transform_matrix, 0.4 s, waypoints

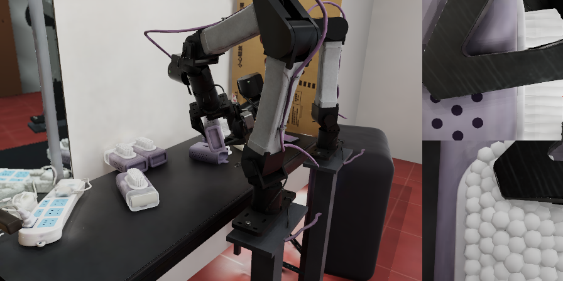R 242 65 136, 28 92 -27, 25 20 95, 89. L 214 100 153, -2 -44 -90, -78 -56 29, 64. Camera -272 868 447, 52 -79 -34, -83 -55 0
right matrix: -0.927 0.249 0.282 0.242 0.334 0.200 0.921 0.065 0.173 0.948 -0.268 0.136; gripper: 0.089
left matrix: 0.632 -0.775 -0.018 0.214 -0.702 -0.562 -0.438 0.100 0.329 0.289 -0.899 0.153; gripper: 0.064

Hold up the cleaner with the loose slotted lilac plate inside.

right matrix: -0.931 0.226 0.288 0.248 0.331 0.185 0.925 0.068 0.156 0.956 -0.247 0.143; gripper: 0.090
left gripper: 0.039
